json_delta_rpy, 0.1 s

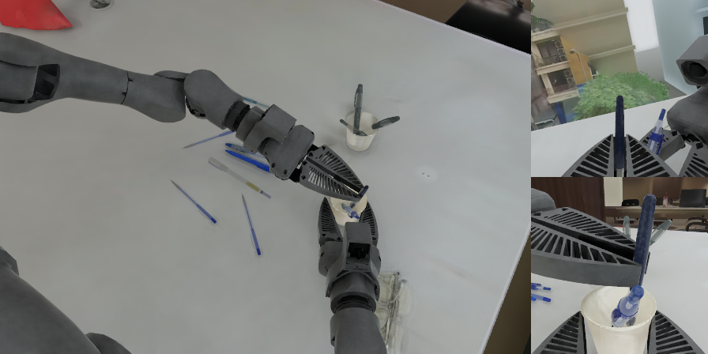R 527 -205 30, 82 48 -31, 50 -87 0, 68. L 521 -219 100, 5 -98 -21, -97 1 -24, 9. Camera 18 -372 825, 49 34 -81, 57 -82 0

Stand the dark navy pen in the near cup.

{"right": {"grip": 0.55}, "left": {"grip": 0.18}}
